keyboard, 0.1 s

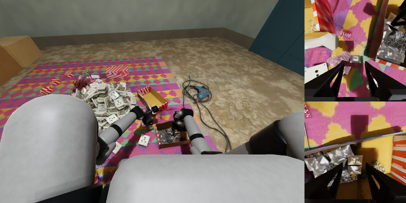R 184 720 403, 0 99 13, 100 0 -1, 60. L -18 687 460, 39 90 20, 46 0 -89, 55. Base. Camera 765, 0 72 70, 100 1 0

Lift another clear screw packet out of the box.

R> d4 f1 w2 q1 l1
